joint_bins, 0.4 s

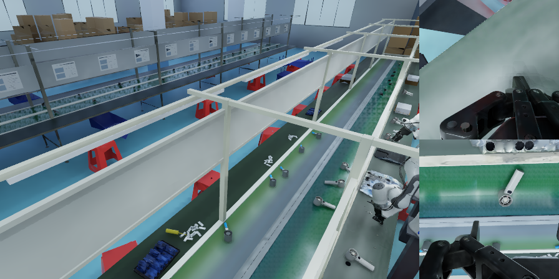R joints -4 -62 -7 -161 -2 125 -8, 345 -273 393, 45 1 -89, 2 100 2, 88. L joints -2 3 27 -165 -4 148 61, 230 332 20, -30 -14 -94, 52 81 -29, 2. Camera 415 2119 1449, 54 -68 -49, -78 -62 0

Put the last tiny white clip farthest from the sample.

128 128 128 128 128 128 128 255 128 128 127 129 128 128 128 0
